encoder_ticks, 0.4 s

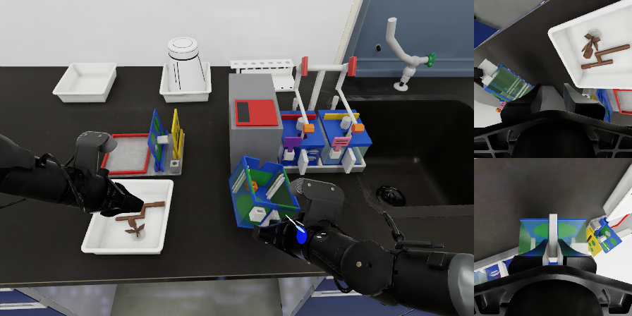R joints 50 80 -24 64 -15 -16, 246 -97 126, 62 36 -69, -8 91 41, 10. L joints -3 81 -44 -43 47 49, 277 176 162, 26 -53 -81, 47 80 -38, 31. Camera 2 -3 604, 66 -3 -75, -2 -100 3
2622,2960,1776,2779,1876,1871,10,2012,2974,1546,1559,2580,2608,31

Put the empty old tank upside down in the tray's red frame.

2473,2870,1643,2753,2224,2252,0,1928,2898,1500,1509,2629,2054,31
